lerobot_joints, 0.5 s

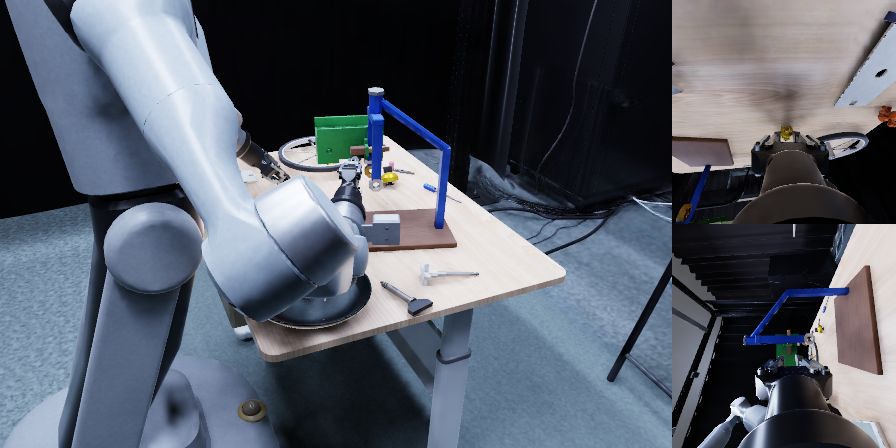R joints -33 34 -49 102 129 -3 -35, 387 17 183, 48 88 4, 1 4 -100, 26. L joints 160 27 -60 -120 94 31 53, 356 305 19, 70 6 -71, 0 100 8, 27. Camera -24 -905 628, 33 81 -49, 93 -38 -1
{"right_j1.pos": -33.1, "right_j2.pos": 34.2, "right_j3.pos": -48.7, "right_j4.pos": 102.2, "right_j5.pos": 129.4, "right_j6.pos": -2.6, "right_j7.pos": -35.5, "right_grip.pos": 25, "left_j1.pos": 160.3, "left_j2.pos": 27.2, "left_j3.pos": -60.3, "left_j4.pos": -119.9, "left_j5.pos": 93.9, "left_j6.pos": 30.5, "left_j7.pos": 53.0, "left_grip.pos": 27}

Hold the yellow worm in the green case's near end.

{"right_j1.pos": -33.1, "right_j2.pos": 34.2, "right_j3.pos": -48.7, "right_j4.pos": 102.2, "right_j5.pos": 129.4, "right_j6.pos": -2.6, "right_j7.pos": -35.5, "right_grip.pos": 25, "left_j1.pos": 160.8, "left_j2.pos": 27.2, "left_j3.pos": -60.3, "left_j4.pos": -119.9, "left_j5.pos": 94.5, "left_j6.pos": 31.3, "left_j7.pos": 53.3, "left_grip.pos": 46}
